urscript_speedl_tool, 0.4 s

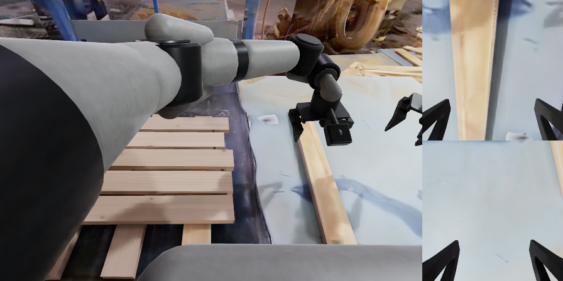R 493 366 385, -7 99 15, -80 -15 58, 70. L 272 387 396, 11 99 -1, -99 11 1, 84. Base. Camera 505, 0 71 70, 100 0 0

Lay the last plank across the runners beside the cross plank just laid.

speedl(in_tool([0.000, -0.001, 0.000, 0.00, 0.00, 0.00]), a=5) # right
rq_move(55) # right
speedl(in_tool([-0.004, -0.058, 0.021, 0.01, 0.02, 0.18]), a=5) # left
rq_move(12) # left
set_base([0.000, 0.000, 0.000])
